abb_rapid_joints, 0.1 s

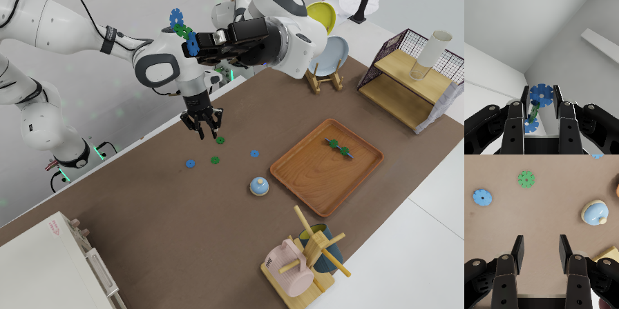R joints 67 -11 -16 -134 -29 132 -60, 369 -48 171, 35 -4 -94, 71 66 24, 41. L joints -38 23 -7 -65 -116 126 -26, 558 -172 680, 2 -91 42, 66 33 68, 32. Camera 877 -376 957, -42 36 -83, 65 76 -1
T_ROB_R: MoveAbsJ [67.1,-11.0,-16.3,-134.2,-29.4,131.7,-60.3], vmax, fine, tool0;
T_ROB_R: g_MoveTo 41.2;
T_ROB_L: MoveAbsJ [-37.7,22.6,-7.1,-64.5,-116.2,126.2,-26.4], vmax, fine, tool0;
T_ROB_L: g_MoveTo 31.9;

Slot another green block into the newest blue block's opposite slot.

T_ROB_R: MoveAbsJ [67.9,-4.4,-19.3,-131.9,-18.6,134.6,-74.2], vmax, fine, tool0;
T_ROB_R: g_MoveTo 41.4;
T_ROB_L: MoveAbsJ [-37.1,23.8,-8.1,-62.7,-116.2,127.1,-40.4], vmax, fine, tool0;
T_ROB_L: g_MoveTo 0.3;
